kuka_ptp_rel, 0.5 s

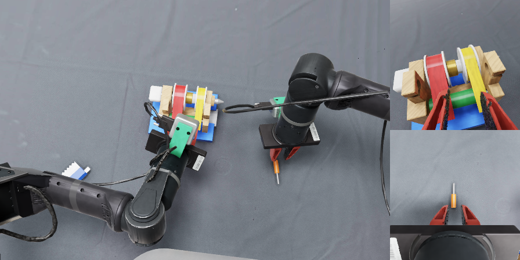R joints 21 158 -87 2 -91 60, 362 -120 55, -38 1 -92, -19 98 9, 22. L joints 3 152 -46 104 94 -73, 402 76 103, 83 -20 -53, -29 -95 -10, 29. Camera 206 41 921, 22 2 -97, 9 -100 0

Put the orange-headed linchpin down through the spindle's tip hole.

R: PTP_REL {A1 -3.11, A2 0.18, A3 -1.14, A4 -2.82, A5 1.05, A6 -0.91}
R: GRIP(22.0)
L: PTP_REL {A1 0.00, A2 0.09, A3 -0.01, A4 -0.20, A5 0.13, A6 -0.27}
L: GRIP(28.7)
